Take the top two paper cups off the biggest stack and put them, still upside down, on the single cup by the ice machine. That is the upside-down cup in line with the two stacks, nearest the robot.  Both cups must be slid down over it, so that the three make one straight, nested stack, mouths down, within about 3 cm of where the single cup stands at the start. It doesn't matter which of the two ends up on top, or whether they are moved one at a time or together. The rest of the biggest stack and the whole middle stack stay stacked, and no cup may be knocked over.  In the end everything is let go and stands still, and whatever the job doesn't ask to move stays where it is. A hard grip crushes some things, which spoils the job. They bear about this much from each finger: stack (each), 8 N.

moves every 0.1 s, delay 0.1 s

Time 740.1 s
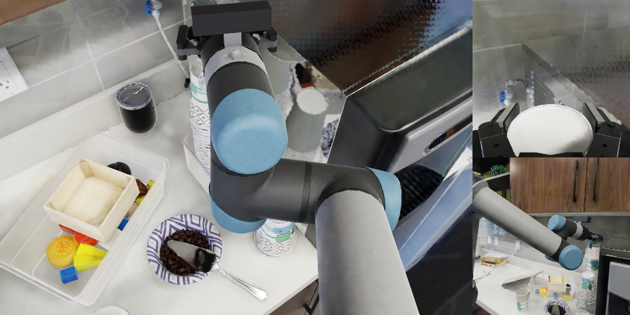C556 R496610388488526596599501512054

R517498479
R516498479
R516498479
R516498480
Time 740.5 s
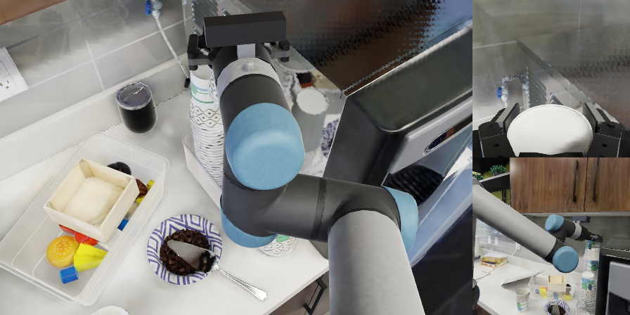C556 R500610383488526596599501512054

R516499480
R516499480
R516500480
R516500480
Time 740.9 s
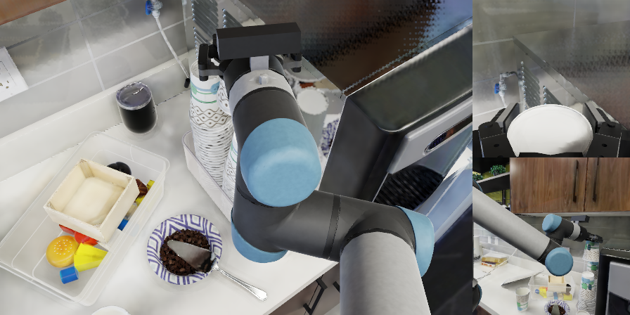C556 R503610379488526596599501512054

R516500480
R516500480
R516500480
R516502480
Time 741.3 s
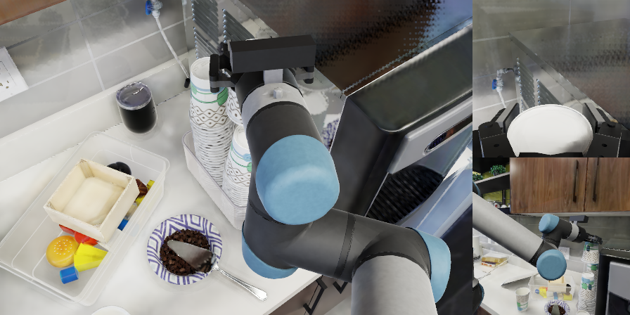C556 R507611374488526596599501512054

R515504480
R515506481
R515508481500499500500
R515508481
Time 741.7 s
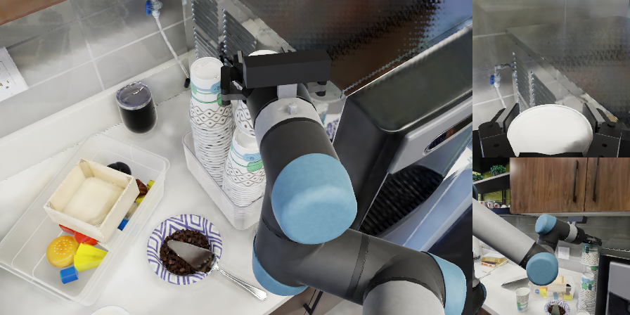C556 R511612369488526596599501512054

R515509481
R515508481
R514508482
R513511484
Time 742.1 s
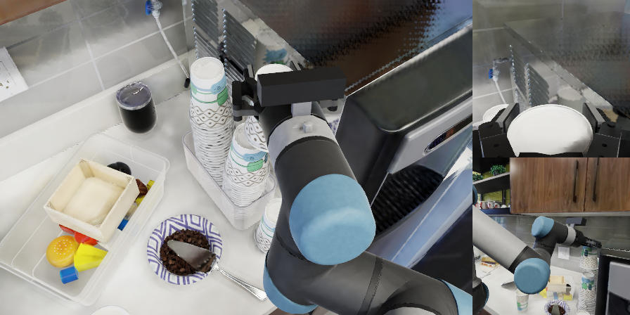C556 R514614365487527596599501513054

R511513486
R510516487
R510517488
R509518488
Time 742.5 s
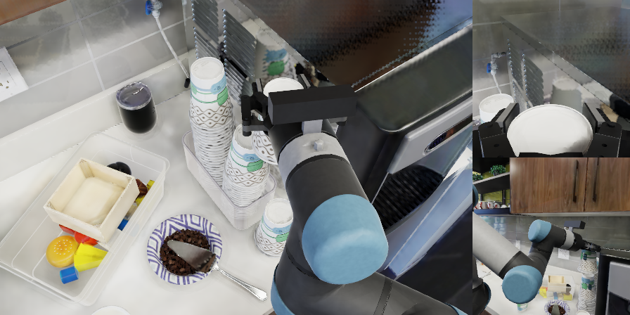C556 R517618362487526596599501513054

R509519488
R509520488
R509520489
R508521492
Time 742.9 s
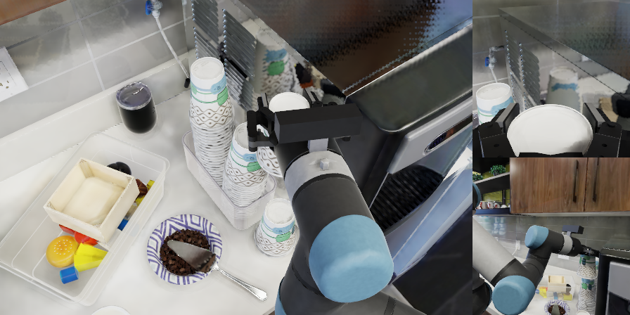C556 R519622359487526596599501513054

R506522494
R505524496
R503524497
R503525497
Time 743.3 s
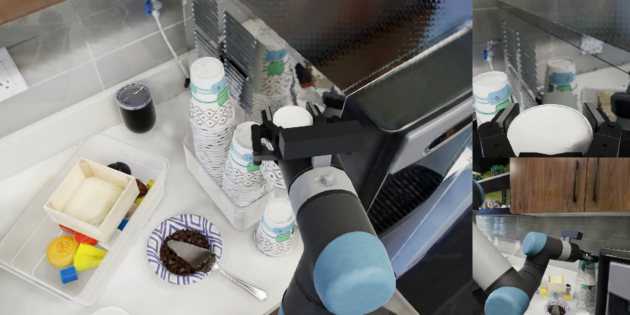C556 R520627357487526596599501513054

R503525498
R503525498
R502525498
R502525498
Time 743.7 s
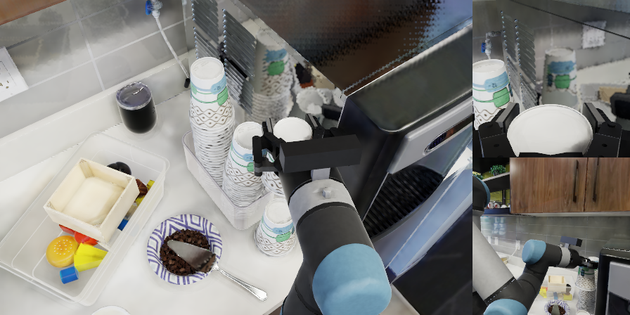C556 R521633356487526596599501513054

R501525499
R501525499
R501526500
R501526500
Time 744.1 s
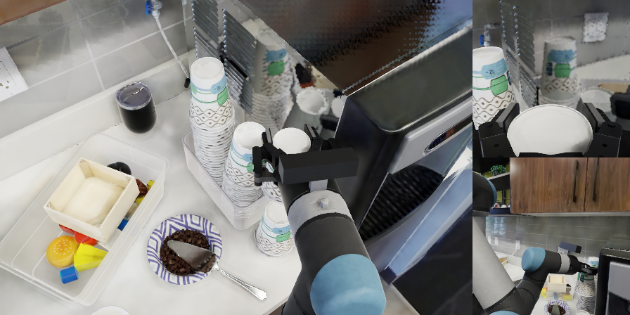C556 R521639356487526596599501513054

R501526500
R501526500
R501525500
R501525500
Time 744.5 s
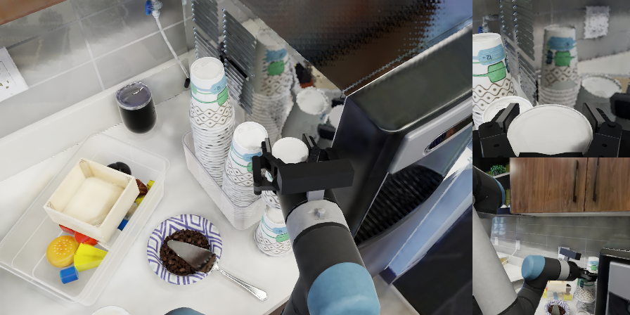C556 R521645356487526596599501513054

R501525500
R501525500
R501525500
R501526500
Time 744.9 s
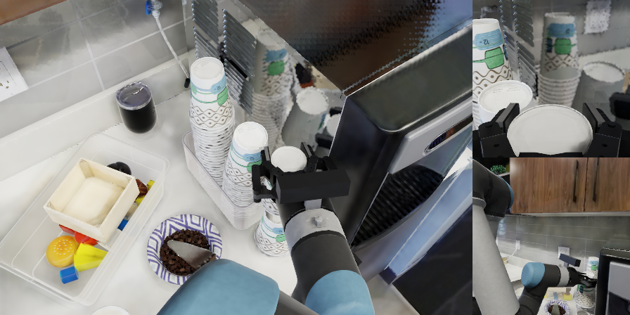C556 R521651356487526596599501513054

R501526500
R501526500
R501526500
R501525500
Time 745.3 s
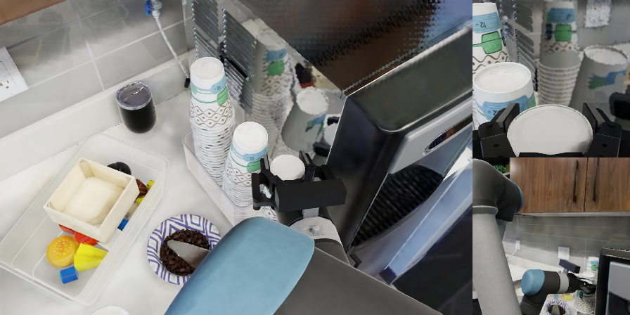C556 R521657356487526596599501513054

R501525500
R501525500
R501526500
R501526500
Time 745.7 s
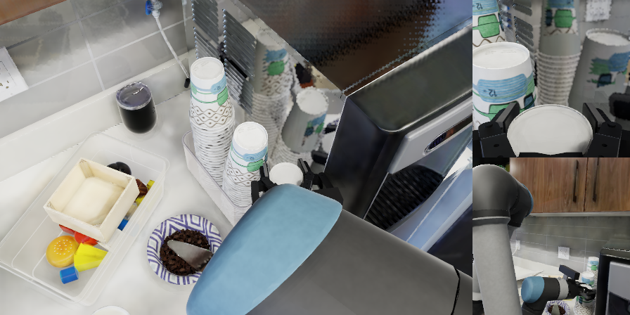C556 R521663356487526596599501513054

R501526500
R501526500
R501525500
R501525501
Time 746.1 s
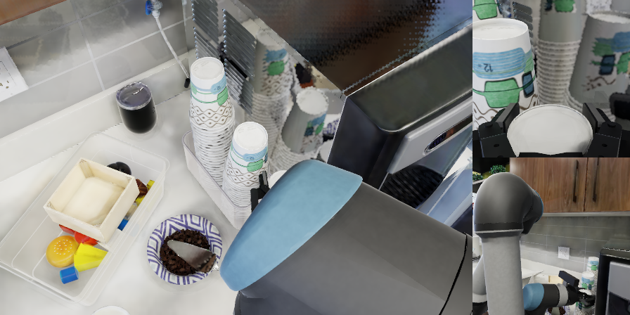C556 R521669356487526596599501513054

R501525501
R501525501
R501525501
R501524501
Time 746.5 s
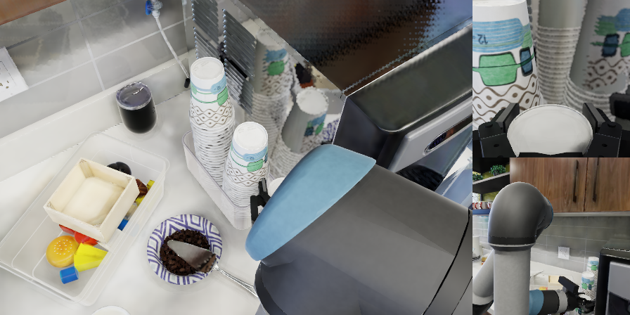C556 R521675356487526596599501513054

R501523501
R501521501
R501520501
R501515501
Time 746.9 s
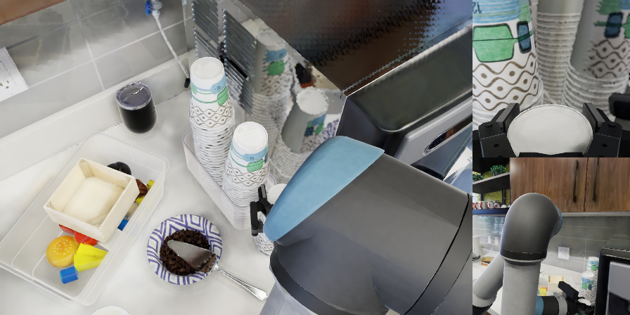C556 R521680356487526596599501513054

R501513501
R501512501
R500512501
R500512501
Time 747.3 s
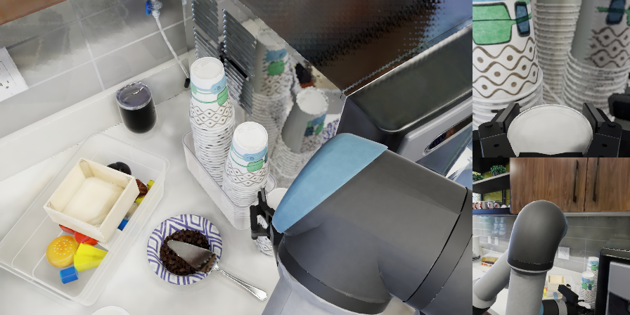C556 R521684356487526596599501513054

R500511501
R500511501
R500510501
R500509501
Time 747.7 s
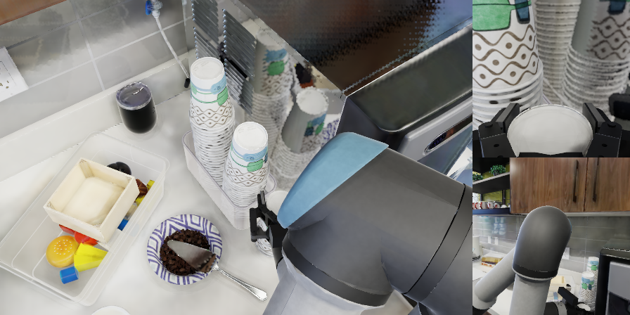C556 R521686356487526596599501513054

R500508502
R500507502
R500506502
R500506501
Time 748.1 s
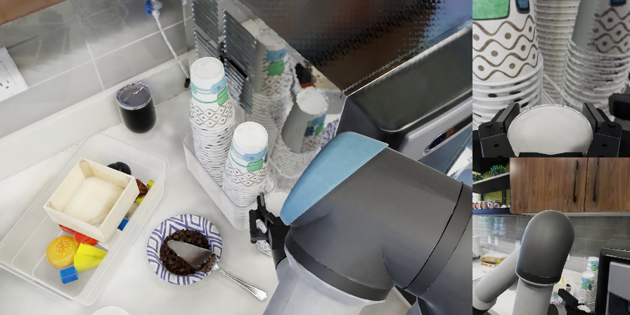C556 R521688356487526596599501513054

R501506501
R501505501
R501505501
R501505501
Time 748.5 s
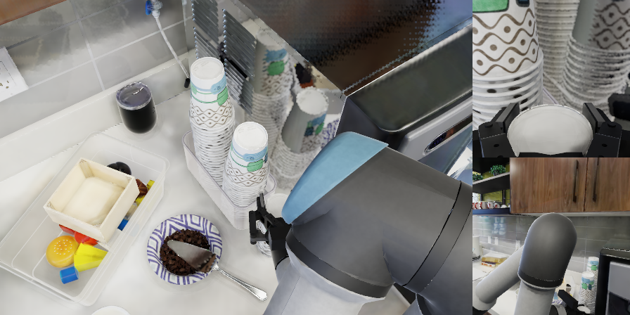C556 R521689356487526596599501513054

R500505501
R500505501
R500505501
R500505501
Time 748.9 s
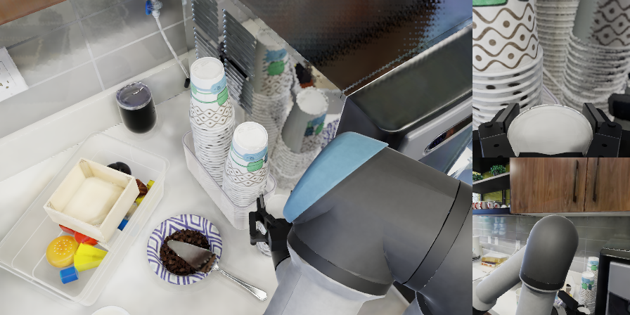C556 R521690356487526596599501513054

R501505501
R501504501
R501503501
R501502501
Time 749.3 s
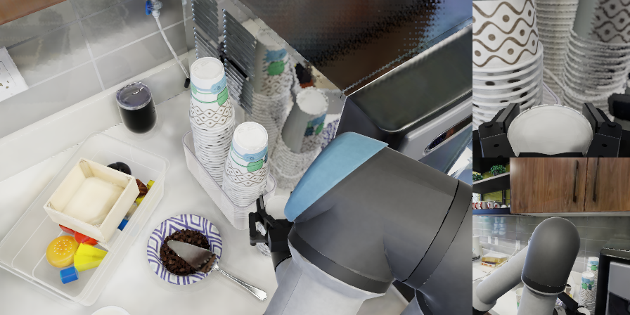C556 R521691356487526596599501513054

hold
hold
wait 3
R500500500500499500513
R500500499500499500513
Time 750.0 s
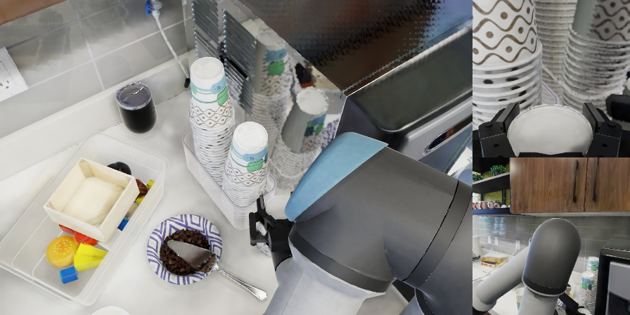C556 R521692357487526596599500513054

R500500499500499500513
R500500499500500500513
R501497494
R501494489
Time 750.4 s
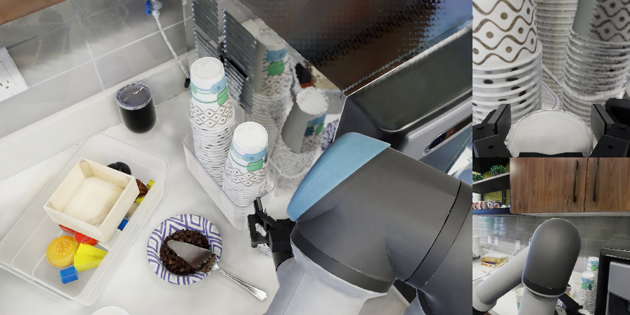C556 R521692356486526596599500514067

R502491484
R502488481
R503486480
R503485479
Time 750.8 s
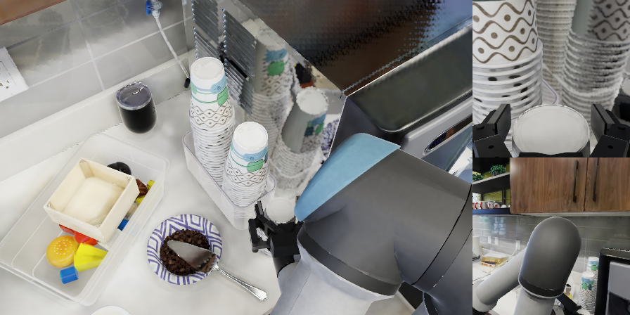C556 R521690353487527595599501514067

R503485479
R502486481
R502488483501500499518
R502490486501500499518
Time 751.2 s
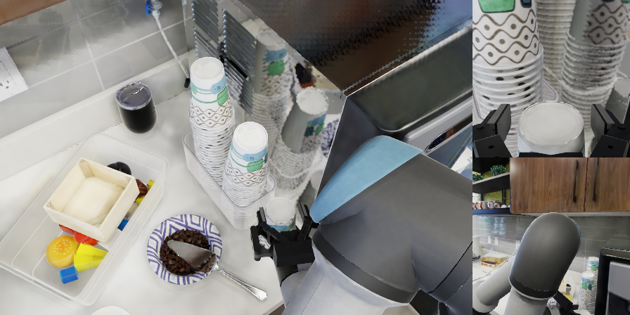C556 R522688348487527595599501514067

R501492488501500499518
R501493490501500499518
R501494491501500499505
R501495492
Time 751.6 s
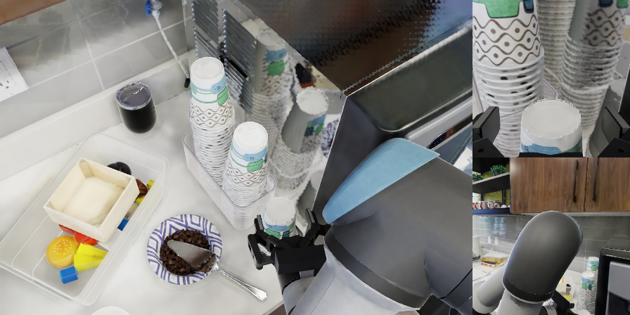C556 R522686345487526596599500514085

R501495492
R501496493
R501497493
R500497494
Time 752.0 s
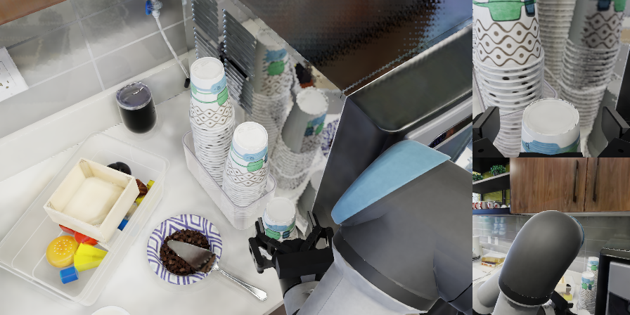C556 R523685343487526596599500514085

R500498495
R500498495
R500498496
R500498496
